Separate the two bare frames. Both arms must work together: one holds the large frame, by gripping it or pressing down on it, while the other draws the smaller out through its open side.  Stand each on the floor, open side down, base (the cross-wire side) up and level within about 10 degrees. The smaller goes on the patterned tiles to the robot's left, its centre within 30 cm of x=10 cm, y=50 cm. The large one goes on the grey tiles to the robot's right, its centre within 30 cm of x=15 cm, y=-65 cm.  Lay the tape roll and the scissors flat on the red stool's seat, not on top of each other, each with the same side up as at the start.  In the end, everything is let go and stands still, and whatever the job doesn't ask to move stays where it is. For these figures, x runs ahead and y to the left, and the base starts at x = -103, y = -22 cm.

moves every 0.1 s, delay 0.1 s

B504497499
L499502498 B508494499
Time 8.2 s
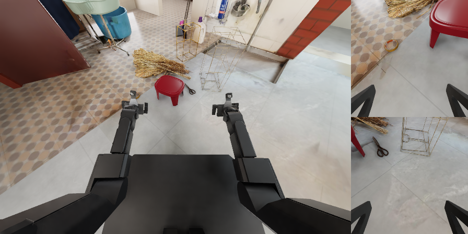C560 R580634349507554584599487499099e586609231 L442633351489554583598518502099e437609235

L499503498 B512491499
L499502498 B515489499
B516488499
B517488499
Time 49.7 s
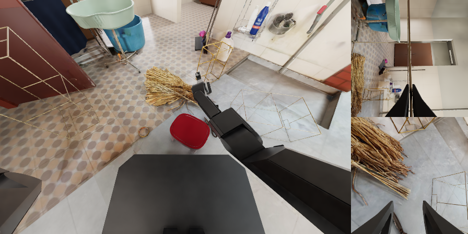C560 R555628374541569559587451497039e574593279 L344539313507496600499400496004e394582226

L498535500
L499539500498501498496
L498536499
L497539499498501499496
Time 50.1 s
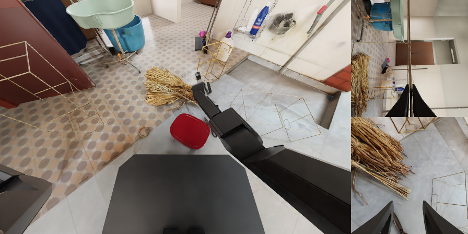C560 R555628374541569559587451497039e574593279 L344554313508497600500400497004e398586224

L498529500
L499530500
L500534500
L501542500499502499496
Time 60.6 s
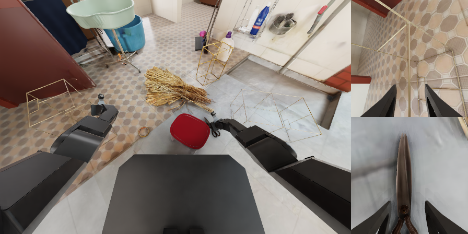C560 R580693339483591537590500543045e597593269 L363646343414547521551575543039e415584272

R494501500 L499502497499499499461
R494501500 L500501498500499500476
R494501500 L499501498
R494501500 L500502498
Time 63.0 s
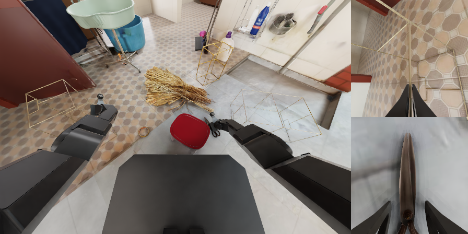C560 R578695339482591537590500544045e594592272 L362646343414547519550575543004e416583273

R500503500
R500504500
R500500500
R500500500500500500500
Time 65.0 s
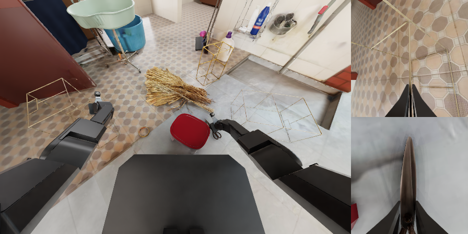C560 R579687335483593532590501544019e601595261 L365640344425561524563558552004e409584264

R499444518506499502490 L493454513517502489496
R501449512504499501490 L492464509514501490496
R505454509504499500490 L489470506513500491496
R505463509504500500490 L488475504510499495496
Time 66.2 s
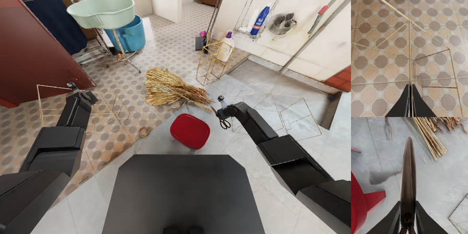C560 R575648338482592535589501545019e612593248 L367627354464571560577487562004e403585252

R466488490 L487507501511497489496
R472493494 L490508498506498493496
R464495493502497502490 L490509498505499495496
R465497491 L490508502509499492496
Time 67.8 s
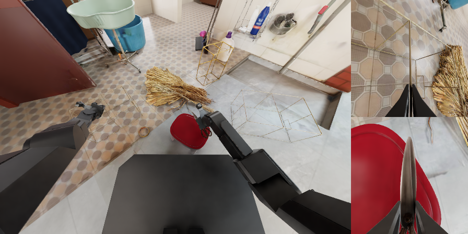C560 R541648323482592535588500547019e595605241 L370651359493554584557433548004e405578267

R490499501 L482496497
R489500499 L483494500502497500496
R488500499 L484495501503498500497
R486500499 L483495502503499501497
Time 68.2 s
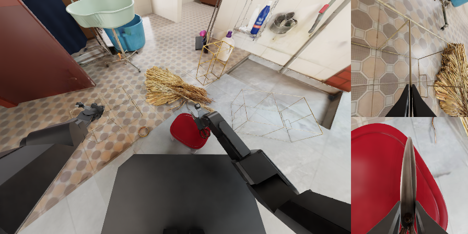C560 R540647322482592535589500546019e594605241 L370652358493555583557434548004e404577267

R486501499 L483495502
R486502500 L483497501502499501497
R487503499 L486497499501498501497
R490501500 L487497497
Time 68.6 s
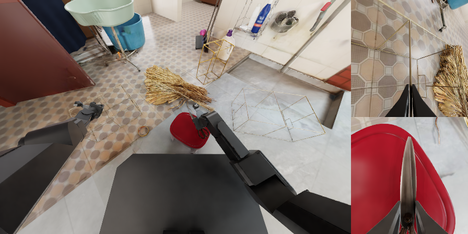C560 R537645321482592535589500546019e593606241 L369649360493553585557432547004e404576268

R493498501 L488497496
R495497502 L488497496
R495497502 L488497496
R495497502 L488497496
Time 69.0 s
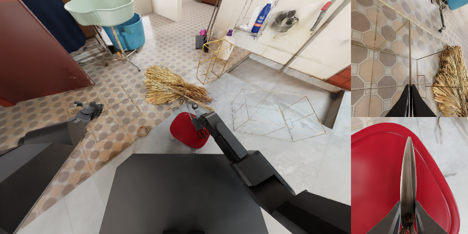C560 R536645321481592535588500547019e592606241 L369649360493553585556432547004e404576268

R495497502 L491497497
R495497502 L495497500
R497498502 L498497502
L499497502
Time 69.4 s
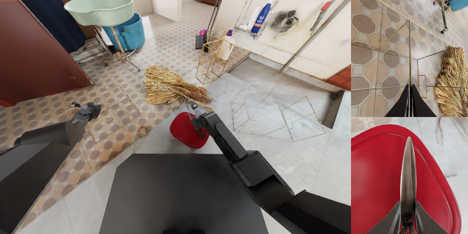C560 R535645321481591536588500547019e591606241 L366649358491553584556433548004e403576267

L499498502
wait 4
R496506502500498500490 L499499501501500500537
R493511504 L499499501501500500537
R495514504499498500490 L500495497500501501527
R500512502 L504491491499501500507
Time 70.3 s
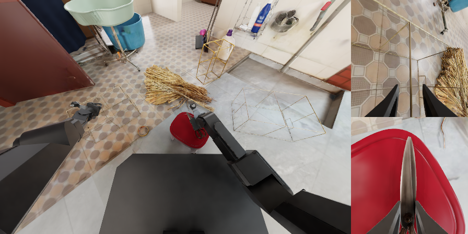C560 R532646322478590538587501549019e590606241 L366648358491553585556433548039e403578264

R504511500497500498490 L507481480498501500500e520557435
R503505502 L510481482502503502500e517547444
R502506502 L524477486500508503500e514535453
R503507501 L524469490498511505500
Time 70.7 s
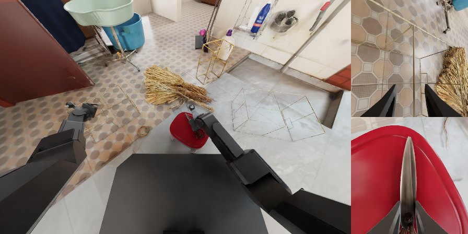C560 R532648322479591536587500549019e590606242 L366644351493558581558436551039e406588251

R503506501 L525469493496513507500
R503504501 L529477493494515508500
R502504501499501499520 L533489490491517508500
R502504501499501499520 L533495488489516509500
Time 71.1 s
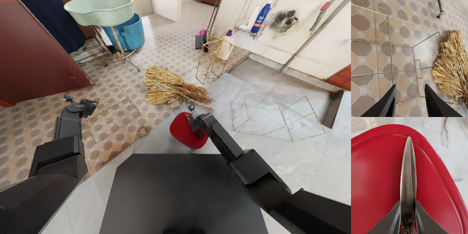C560 R532649322479591536587500549020e590606242 L374634350502562578569443544039e407592243

R501502501500500500517 L532499486489516509500
R502501500 L536500486490517508500
R503493499 L536504485489516508500
R503485499 L537504485488516508500
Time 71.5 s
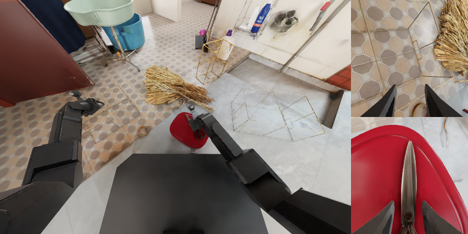C560 R532650322480592535587500549037e590606242 L387632345510575565585459533039e405591239

R505476502 L537504485488517508500
R506470504 L536503485489517508500
R512470504 L535504484489516508500
R520474504 L537505484489516508500
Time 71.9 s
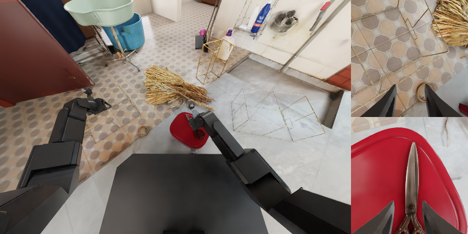C560 R532644321479592534586502550037e590606242 L399631341514584552593471521039e403590239

R529478504 L538507484489517508500
R529480503 L537508484489517508500
R531481503e530488501 L535514485490515507500
R532483502e533486501 L536519487491514506500
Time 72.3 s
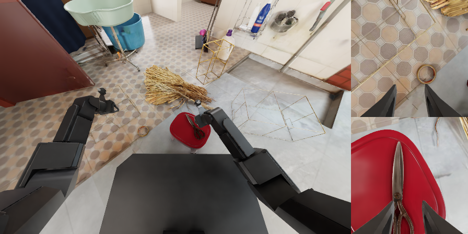C560 R541637321477591534587503550037e597603242 L413633335513593534599485502039e402589240

R527487502502500498500 L527517489493509504500e498498506
R521489501 L526519492494508503500e498498507
R521488501 L529523492494510503500
R528488502 L527526492494509503500
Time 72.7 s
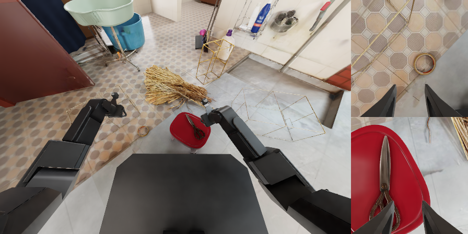C560 R549635322478592534587502550037e606599242 L422640332510596524599492490039e403589242

R531489501e528485498 L528531490493508503500
R526489500e527484499 L531535489493508503500
R527489499 L533536489493509502500e511507513
R516491500 L523525492494506501500e505503510
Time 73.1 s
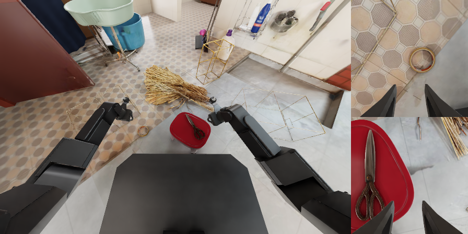C560 R559633322479592534587502549037e613595241 L431651329507598516598496479039e406590246

R516490500 L520524492494505502500
R520489500 L524528491494507502500
R527489500e525483497 L531534488493508502500
R521491500e522484499 L524527490495506502500
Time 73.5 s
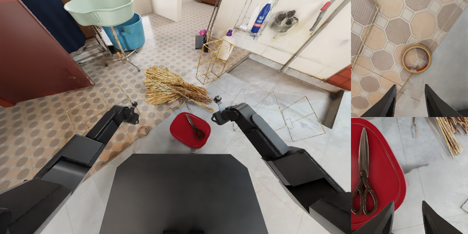C560 R564631322478591534587502549037e617593240 L436658327505599511596499473039e408591249

R517492499 L519522492496505501500
R510492499 L516519494496504502500
R512492500 L517519493495504502500
R513492499 L519517493496504501500e507503509
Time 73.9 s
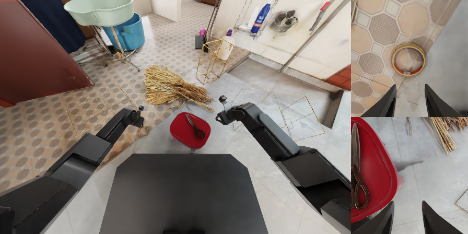C560 R569631322479592534587502549037e622589239 L441665325502600506594500467039e412593252

R512493500 L514514494497503501500e504502508
R510493499e513490500 L511511494497503500500
R509494499e512490501 L511510494497502500500
R510495498 L513511494497502500500
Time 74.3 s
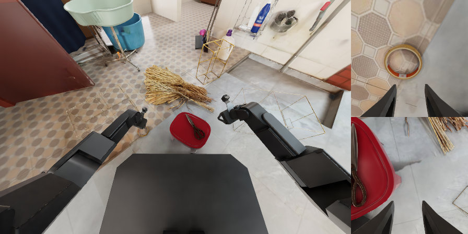C560 R572630322479592534587501549037e624586239 L443669324500600503593501464039e414593255

R506494500 L515511494498502499500
R506494500 L513510495498502500500
R507494500 L509508495498502500500
R506494500 L508506496
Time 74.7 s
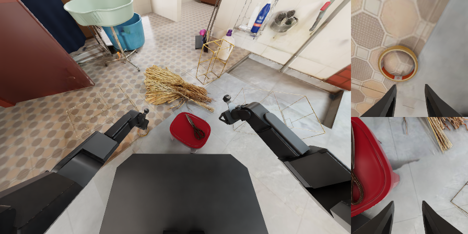C560 R573629322479591535587501549037e625585239 L446671323500600502593501462039e416594256

R504495500 L507504497
R504495500 L507504497
R504495500 L507504497
R504495500 L506503497
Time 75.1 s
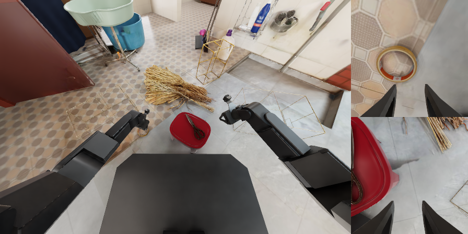C560 R574629322479592534587501549037e626585239 L447672323500600501592500462039e416594256

R503495500 L503501498
R500496500
R499497500
R500497500
